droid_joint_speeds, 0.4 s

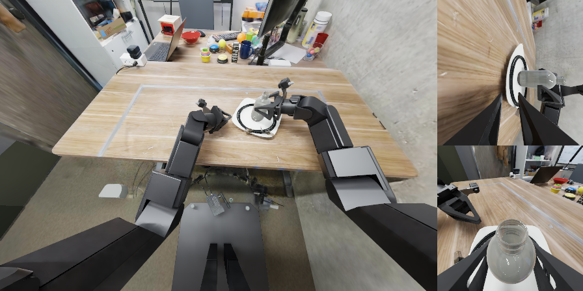R joints -28 25 11 -74 -41 56 35, 632 -156 91, 47 81 -34, 87 -50 1, 61. L joints 16 2 -17 96 63 32 -53, 587 -17 51, 52 -73 -44, 7 -47 88, 27. Torso joints 40. Base. Camera 220 23 461, 49 0 -87, 0 -100 1

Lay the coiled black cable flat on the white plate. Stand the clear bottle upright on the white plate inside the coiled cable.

[0.00, 0.00, 0.00, 0.00, 0.00, 0.00, 0.00, 0.50, -0.01, 0.00, 0.00, 0.00, 0.00, 0.00, 0.00, 0.73, 0.000, 0.000, 0.000, 0.000]
